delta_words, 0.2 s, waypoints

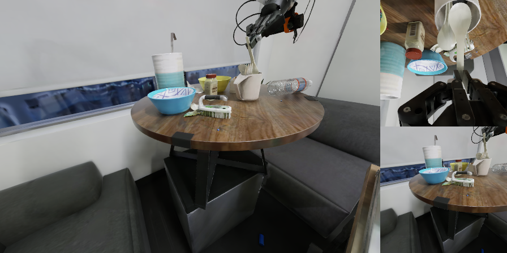R 212 -31 514, -61 70 -36, 49 -2 -87, 11. Camera 168, -3 47 88, 100 7 0

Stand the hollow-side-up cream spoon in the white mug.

R down 12 near 1 tipaway 1 ccw 1 tipleft 3 close 10
